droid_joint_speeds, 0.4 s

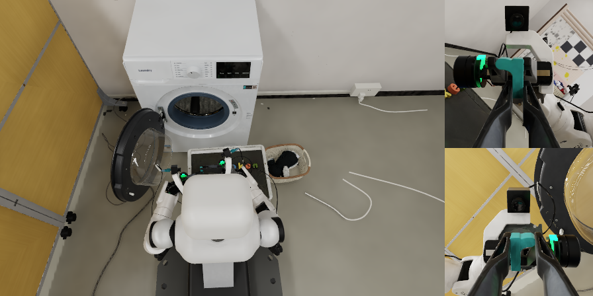R joints -16 -13 32 8 97 32 47, 284 50 635, 6 98 20, 69 10 -72, 16. L joints 2 21 -17 -6 -91 -34 38, 266 61 626, 43 -86 28, -68 -10 73, 6. Camera -132 -11 1608, 46 -2 -89, -3 -100 1

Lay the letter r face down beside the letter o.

[0.00, 0.00, 0.00, 0.00, 0.00, 0.00, 0.00, 0.74, 0.00, 0.00, 0.00, 0.01, 0.00, -0.01, 0.00, 0.39]
